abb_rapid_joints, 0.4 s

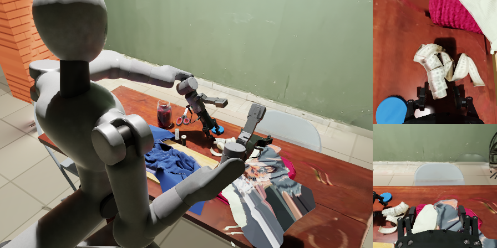R joints -5 9 34 -125 -3 49 52, 461 -325 239, 92 26 -30, 27 -96 -1, 70. L joints -79 8 106 -50 -63 25 -35, 548 -70 45, 15 -57 -81, -97 -26 0, 45. Camera -295 -740 891, 57 57 -59, 71 -70 0
T_ROB_R: MoveAbsJ [-4.5,9.0,34.0,-125.1,-3.1,48.7,52.4], vmax, fine, tool0;
T_ROB_R: g_MoveTo 70.4;
T_ROB_L: MoveAbsJ [-78.9,8.5,105.6,-50.3,-63.0,24.8,-35.3], vmax, fine, tool0;
T_ROB_L: g_MoveTo 45.2;

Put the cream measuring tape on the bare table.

T_ROB_L: MoveAbsJ [-75.6,4.7,106.6,-44.1,-62.1,22.0,-35.8], vmax, fine, tool0;
T_ROB_L: g_MoveTo 46.1;
